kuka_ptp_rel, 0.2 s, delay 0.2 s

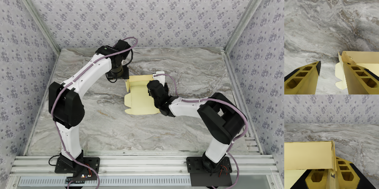R joints 42 102 49 22 36 19, 400 -75 108, 91 3 -42, 3 -100 1, 5. L joints -29 115 105 -65 -10 -29, 407 120 149, 31 3 -95, 6 -100 -1, 48. Camera -112 -3 855, 50 1 -86, 0 -100 -1

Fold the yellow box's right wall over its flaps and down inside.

R: PTP_REL {A1 0.02, A2 0.05, A3 0.07, A4 0.65, A5 -0.25, A6 0.43}
R: GRIP(0.0)
L: PTP_REL {A1 0.04, A2 -2.10, A3 -2.95, A4 0.55, A5 0.18, A6 0.15}
L: GRIP(48.1)
